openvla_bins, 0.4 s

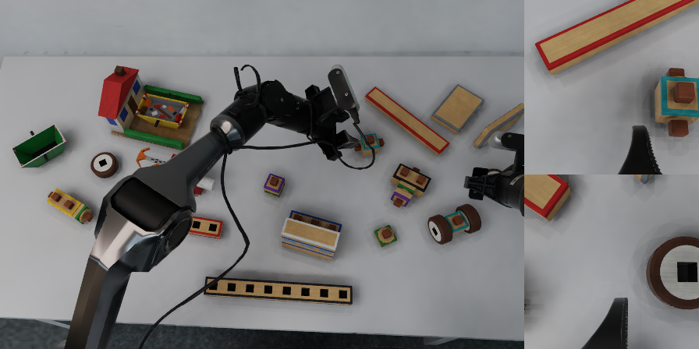R 419 18 835, 16 -6 98, 98 16 -15, 69. L 159 -83 877, 72 13 68, 22 89 -41, 50. Camera 849, -6 -41 -91

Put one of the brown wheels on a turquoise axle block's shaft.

132 128 129 128 129 130 177 134 133 137 129 129 131 125
